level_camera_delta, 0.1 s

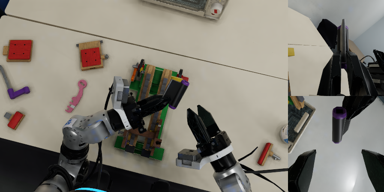R 112 579 121, -45 -7 89, -49 -81 -31, 59. L 47 586 150, 93 -8 37, 19 -74 -65, 7. Camera 808, 0 97 26, 100 0 0

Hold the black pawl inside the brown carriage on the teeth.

R500501501500500499497 L500500500500500500493
